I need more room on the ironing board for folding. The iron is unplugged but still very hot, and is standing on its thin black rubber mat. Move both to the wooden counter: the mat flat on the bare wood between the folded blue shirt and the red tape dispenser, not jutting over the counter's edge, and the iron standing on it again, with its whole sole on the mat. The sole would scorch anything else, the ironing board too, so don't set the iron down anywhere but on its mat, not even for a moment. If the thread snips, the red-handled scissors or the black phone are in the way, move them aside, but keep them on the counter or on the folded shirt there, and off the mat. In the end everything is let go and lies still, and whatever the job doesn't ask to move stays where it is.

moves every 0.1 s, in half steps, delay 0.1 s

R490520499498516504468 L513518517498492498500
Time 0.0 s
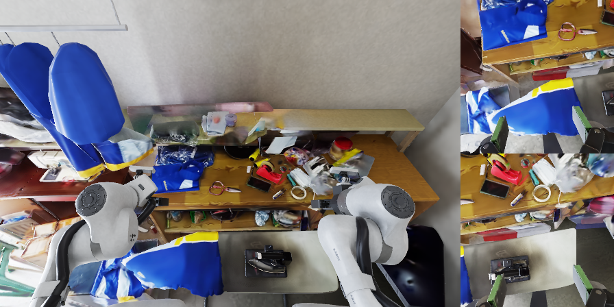C546 R587676350500588547600501497088e566631200 L424674352503587550600498498088e437631203

R482540497496532506468 L529536534496484496500
R478552498494536504470 L538546547494480496500
R480548500494536506480 L534542545494480494500
R478544500495536508489 L531538540494480494500
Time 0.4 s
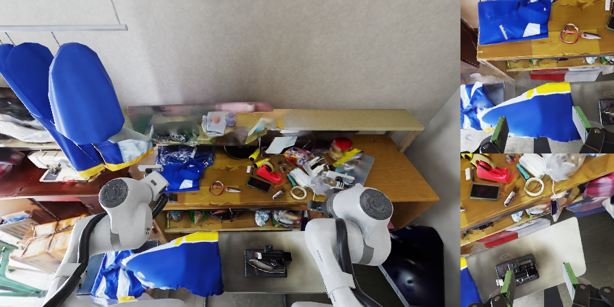C546 R583685349507590543596506472057e561631201 L430683360499589546599495511088e439624210

R478546502496536506500 L531540542494480496500
R478546500496536506500 L534540543494480496500
R478548500494536506500 L532540544494480496500
R478546500494536506500 L533540541494482494500
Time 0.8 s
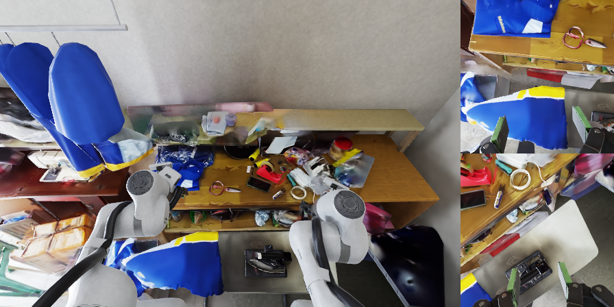C546 R578695348512592537584510447055e555629205 L437691368496591541596492526088e442616223

R478546500494536506500 L533540541494480494500
R478546498496536506500 L531540542494480496500
R478546500496536506500 L532542544494480496500
R478548500496534506500 L534542543494480496500
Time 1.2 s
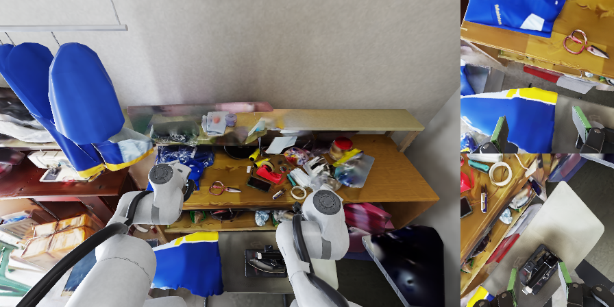C546 R574704348517594530566512426055e550625210 L444700376494593536591490541088e445609238

R478550498494532506500 L532540544494482496500
R476550496494530506500 L534540543496482496500
R476550496496530506500 L531540542496480496500
R475552494496528504500 L533542541494480496500
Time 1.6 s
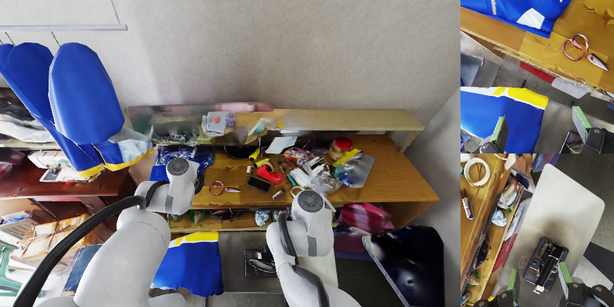C546 R569715346518596522546511412055e547622216 L452709384493595531584489554088e446606254

R475554492496526504500 L534540543494480496500
R473554492498522504500 L532542544494482496500
R473554490498520504500 L531542542494482496500
R473558486498520504500 L534540543494480494500
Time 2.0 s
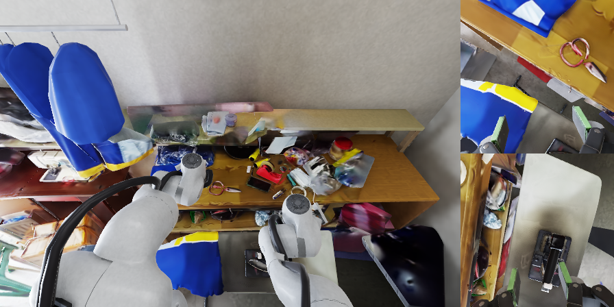C546 R562728343518597516528510404055e545618224 L460719394492597525573489567088e443606273

R471558488498518504500 L534540543494480494500
R473560488498516504500 L532542544494480496500
R473560486498514502500 L531542542494482496500
R473560484498514502500e488486545 L533542541492482497500
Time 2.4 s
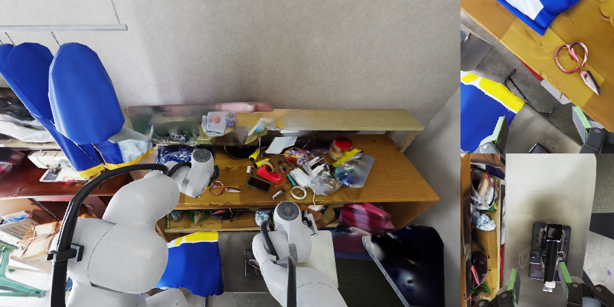C546 R557738340517598512517509402055e545615231 L466727401493598520564489576087e438609288

R471560484498516502500e486486549 L535540541492480497500
R471560486498516504500 L534540543494480496500
R471560486498514504500 L534540543494482496500
R471560486498514504500 L531542542494482496500
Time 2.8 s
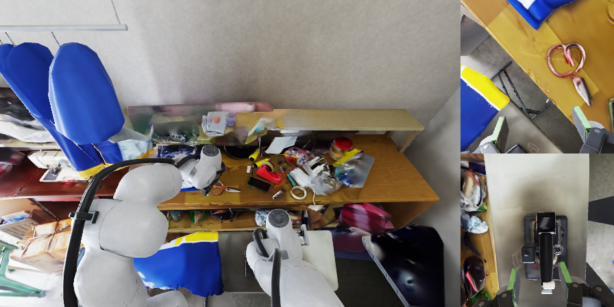C546 R551751337516598509506508400055e544611242 L473736409494599514552491585087e434616304

R473558484498516502500 L533542541494480496500
R483534493500510500500 L533542541494480496500
R494510500 L534540543494482496500
R502498502 L534540543494482496500
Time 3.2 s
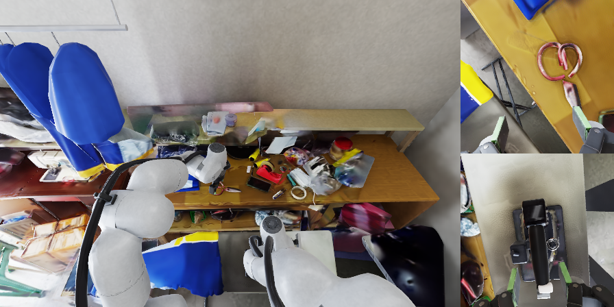C546 R548758335515599507498507400055e544609252 L480744418496600508538494592087e435626317

L533542541494480496500
L518524525496488498500
L518520523496492498500
L518518523496488498500
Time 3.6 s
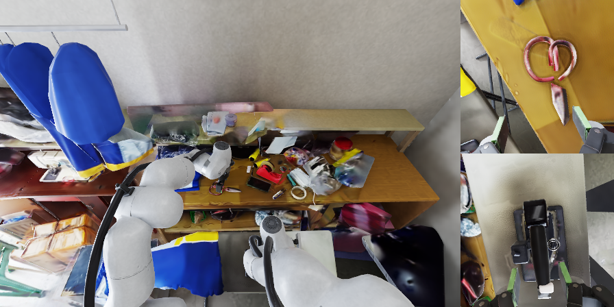C546 R548758335516599507498507400055e543609252 L485750424497600505529496596087e437634326

Re489504493 L522528526496488496500
Re487506491 L513520517498494498500
L507510511498494500500
L509508511498494500500
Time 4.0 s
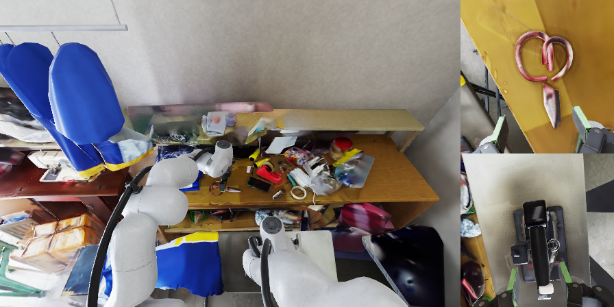C546 R548758335516598507498508400055e542610251 L488754427499600503522498598087e439640330

L515516513498494498500
L509514511
L505510510498496498500
L509508509
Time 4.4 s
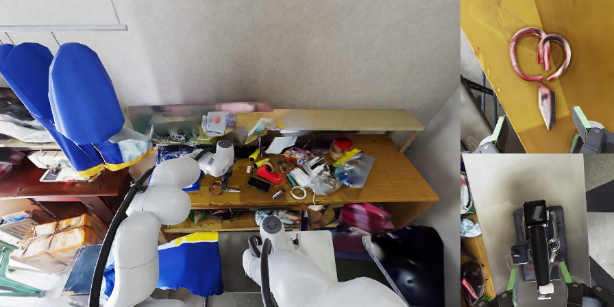C546 R548758335516598507498507400055e542610251 L490757430500600502519498598087e441643332

L509510509498496500500
L509510509498496500500
L504504506
L500502502
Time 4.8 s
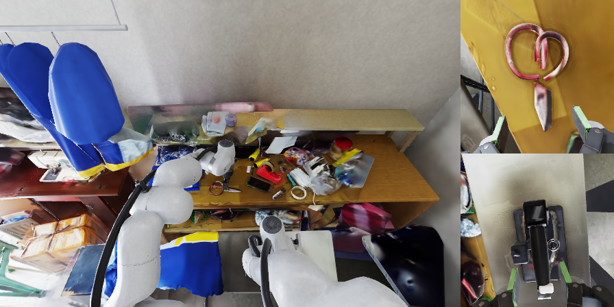C546 R548758335516599507498507400055e542610251 L492758431500600501516499599087e442645333

hold
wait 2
R506524500 L502526504
R510546499 L507546507
R510542503 L509544511
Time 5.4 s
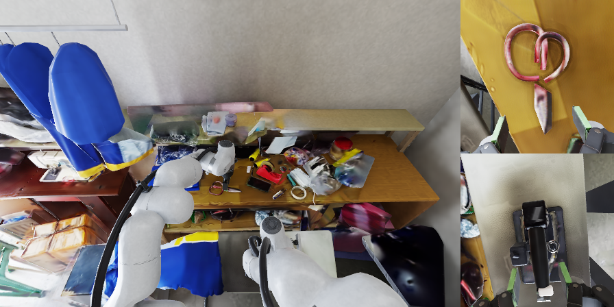C546 R549764334515599507498507400055e542610258 L492765432500600500516500599087e442648334

R504532506 L505528510
R502528502 L498516506
R500530500 L500522502
R502524502 L504522506
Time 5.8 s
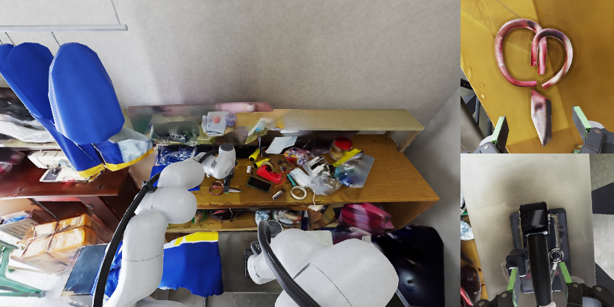C546 R550769335516599507498507400055e543610269 L493768432500600500516500599087e443651336

R500514500 L502510506
R498510500 L500510504
R500512500 L500514502
R504514502 L500518502
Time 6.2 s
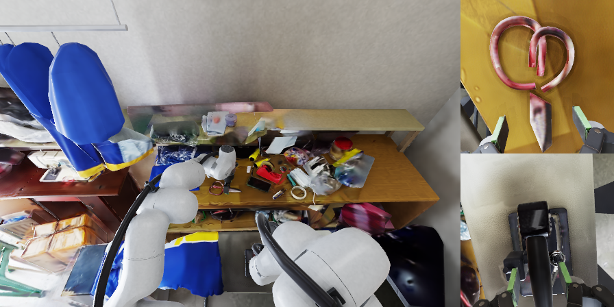C546 R549772335515599507498507400055e543610275 L493771432500600500516500599087e444653337

R504514502 L500516504
R502514500 L500514502
R502510500 L502510502
R502504500 L502504502
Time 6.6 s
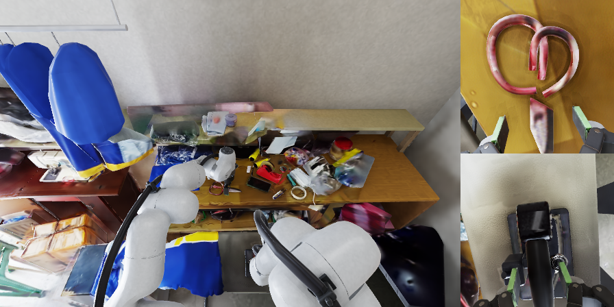C546 R550774335515599507498507400055e542612279 L493773432500600500517500599087e444654337

hold
hold
hold
hold
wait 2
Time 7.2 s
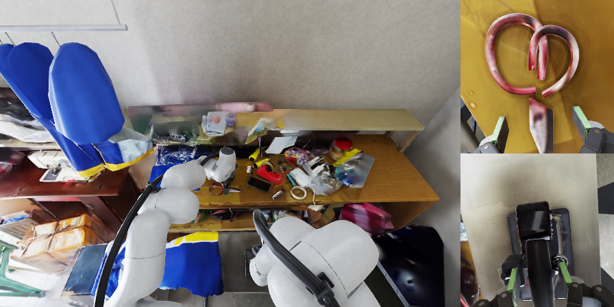C546 R550774335516599507498507400055e542612279 L493773433500600501516500599087e444654337

hold
hold
R500500500500500502460 L500500502500498500460
R500500500500500502460 L500500502500498500460
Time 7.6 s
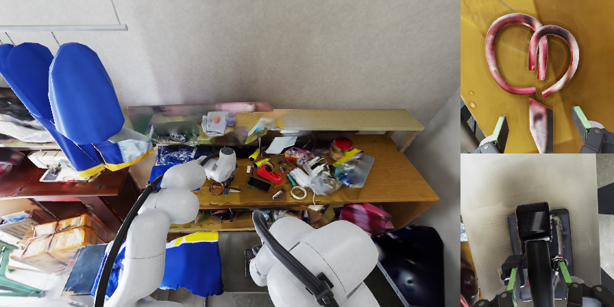C546 R550774335516599507498507400052e542612279 L493773433500600501516499599084e444655337

R500500500500500502460 L500500500498500500460
R498500498500500500460 L500500498498500500460
R498500500500500500467 L500500500500500498460
R498500502500500500469 L500500500500500498460
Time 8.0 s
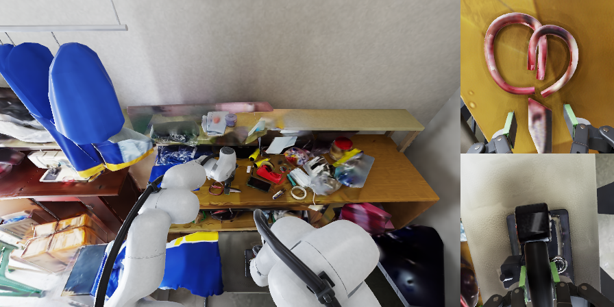C546 R550774335515599507498507400031e542612279 L493773433500600500516500599067e445655337

R498500502500500500469 L500500500500500500460
R498500502500500500469
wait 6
R498490502 L492472501
R498480502 L484442501
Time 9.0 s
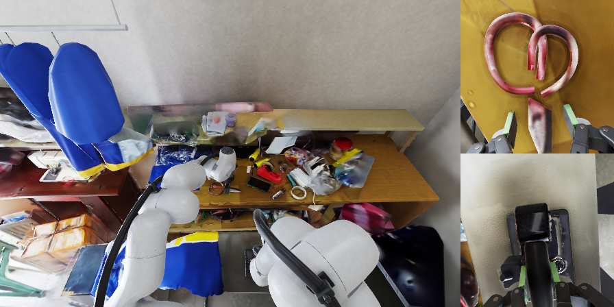C546 R550773335516598507498507400032e543611277 L492771433499600500516500599067e444653337

R498482502 L488448501
R509450509 L476448500
R526414518500498502490 L466446505
R530394526502494502490e506490349 L450436508
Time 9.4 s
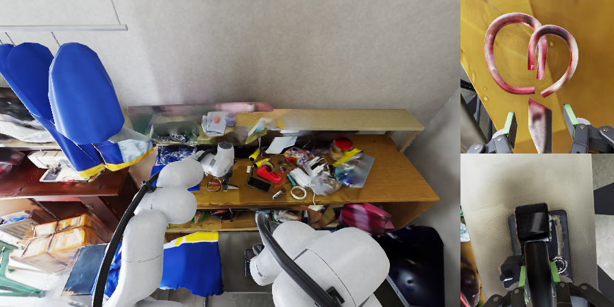C546 R552769335516598506498506400032e543610270 L487761434499600501516499599067e442648334

R531384532502490504490e497498338 L454452502
R527384536502488506490e498504348 L470480500
R527390542503484508490e506506375 L466490507
R530404544503482508490e509508413 L459488509
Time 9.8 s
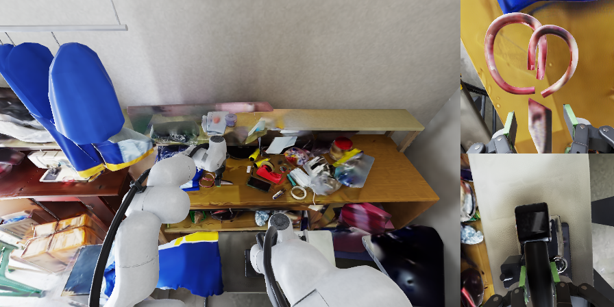C546 R558754340516598507505506400032e542610254 L478754435499600500516500599067e438643332

R537434537502486504490 L458496505
R547460530500486500490 L460498505500498498490
R551458538500484500490 L460498507
R550450548502482500490 L458498507
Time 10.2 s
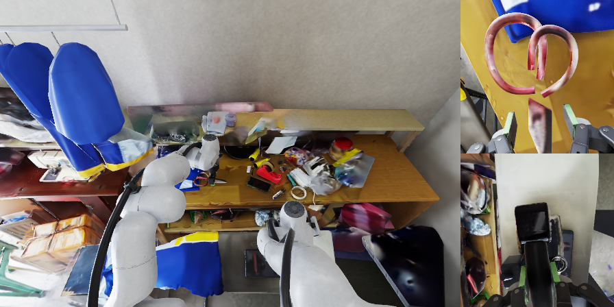C546 R567744346514599509517507402032e544610247 L469754437499600500514500599067e435642332

R552452546502482500490 L458498507
R551456540500482500490 L460498507
R552456542500482500490 L460496507
R552452546502482500490 L458498507502498498490
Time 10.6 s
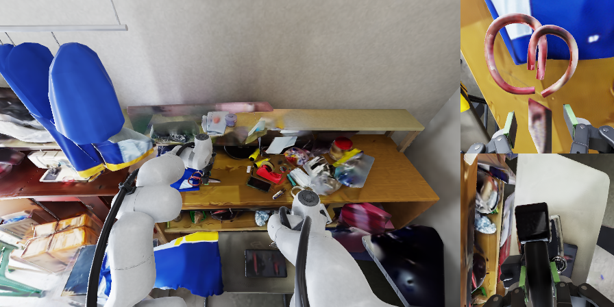C546 R577736354512599511530506405031e547609250 L460754438499600500514500599067e432642331

R552452546502482500490 L458498507
R552454542502482500490 L458498507
R554454544500482500490 L460498507
R554452544502482500490 L461498509
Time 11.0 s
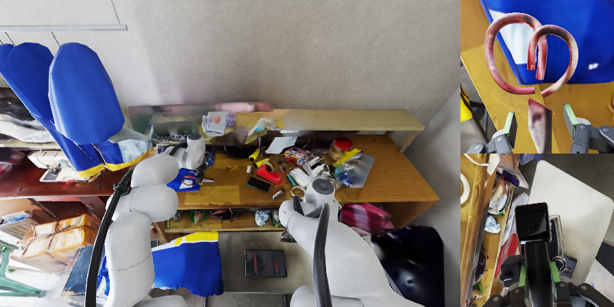C546 R588729362511599513543507410031e551607254 L451755439500600500513500599067e429642331

R554452542502482500490 L459498509500498498490
R554450542502482500490 L459498509
R552452542500482500490 L459500509
R554450544500482500490 L461500509
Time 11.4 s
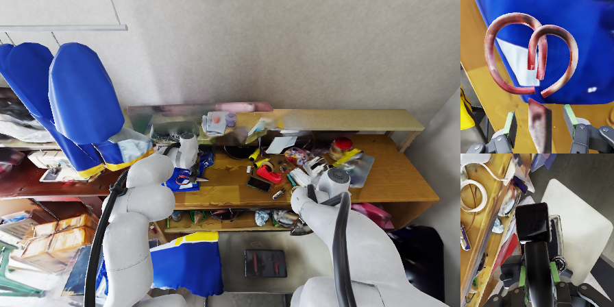C546 R598722369508599514555507417031e556606259 L441755441500600500512500599067e426643331

R532466528502490500490 L451498510
R513480509 L441498513500498500490
R496490498 L437500513
R498486504 L451504512
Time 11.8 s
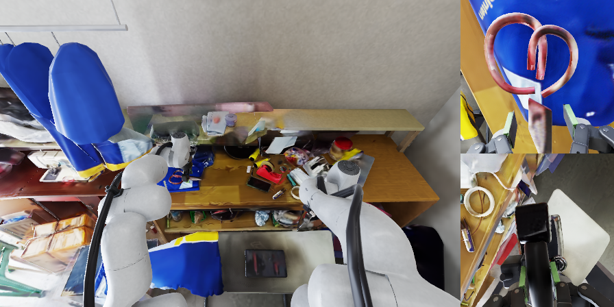C546 R602720372507599514558507419031e559605261 L429755442499600500511500599067e423644332

R505480508 L469502509
R504482506 L476506506
R502488502 L480510506
L481514508
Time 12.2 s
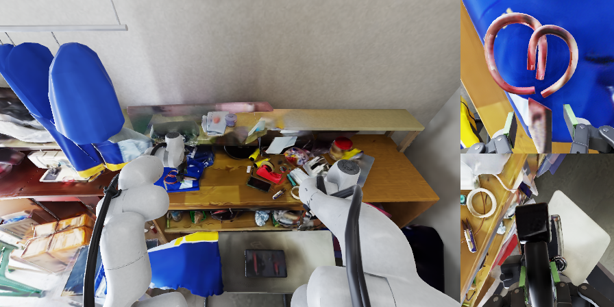C546 R602718373508599515558507419031e558605261 L423757443499600499511501599067e420646332

L489506507
L494506504
L496508504
L494512504
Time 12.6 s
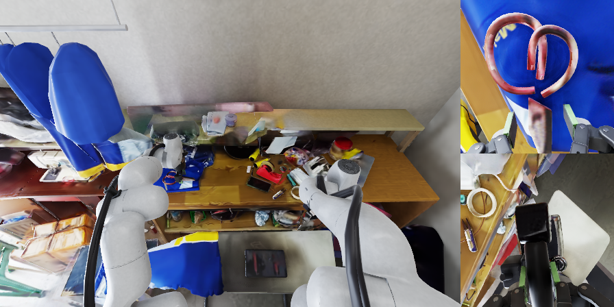C546 R602718373508599515558508419031e558605261 L421759443500600499511501599067e420648333

L494512506
L494510504
L494508504
L496506504
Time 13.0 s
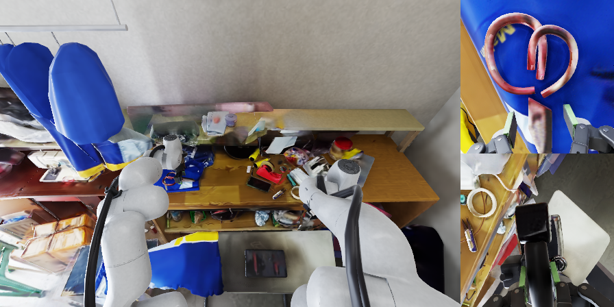C546 R602718373508599515558508419031e558605261 L420761444500600499511501599067e419649334

L498504504
L498504504
L498504502
L498504502
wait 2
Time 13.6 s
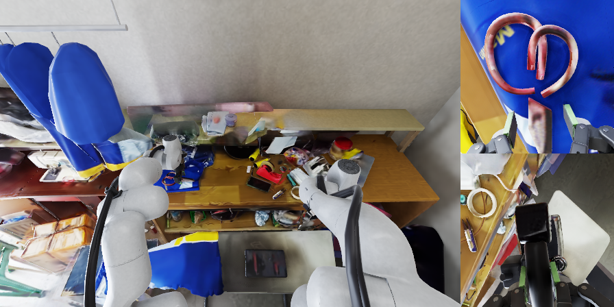C546 R602718373508599515558508419031e558605261 L420761444500600500511500599067e419649334

hold
hold
L500500500500498500520
L500500500500498500520
L500500500500500500520
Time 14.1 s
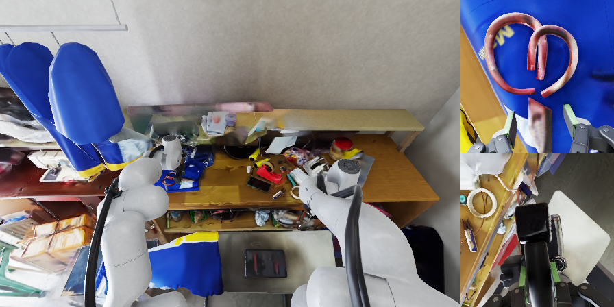C546 R602718373508599515558508419031e558605261 L419762444500600500511500599079e419649334

L502498502500500500513
L502494500
L502496498
hold
